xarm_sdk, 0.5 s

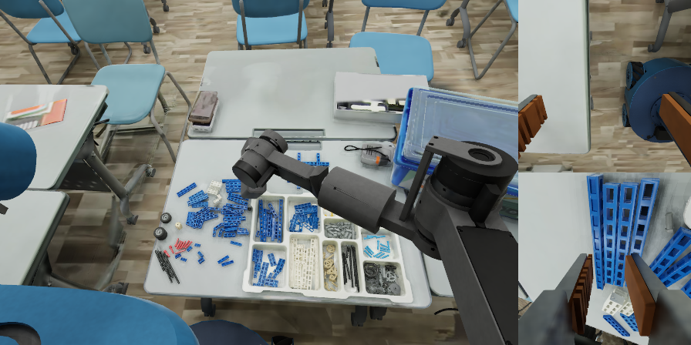R 506 -92 50, 27 32 -91, -95 -7 -31, 19. L 305 434 225, -2 -3 -100, 7 -100 2, 68. Camera 79 -212 749, 54 10 -84, 7 -100 -7
right.set_servo_cartesian([506.2, -92.4, 50.0, -161.3, 16.4, -80.6])
right.set_gripper_position(235)
left.set_servo_cartesian([305.3, 434.1, 224.5, 178.6, 1.2, 3.7])
left.set_gripper_position(850)

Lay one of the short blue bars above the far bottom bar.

right.set_servo_cartesian([513.8, -91.3, 44.2, -161.2, 16.2, -80.5])
right.set_gripper_position(246)
left.set_servo_cartesian([305.3, 433.9, 224.5, 178.6, 1.3, 3.7])
